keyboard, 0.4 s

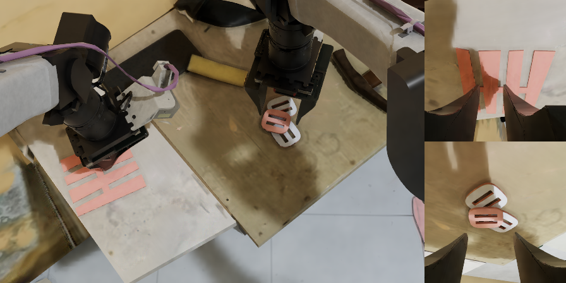R 44 666 352, 1 100 -2, 94 -2 -33, 54. L -229 683 292, 15 99 7, 44 0 -90, 27. Camera 708, -8 91 41, 100 9 0

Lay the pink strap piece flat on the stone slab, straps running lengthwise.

R> x1 L> f11 w2 x1
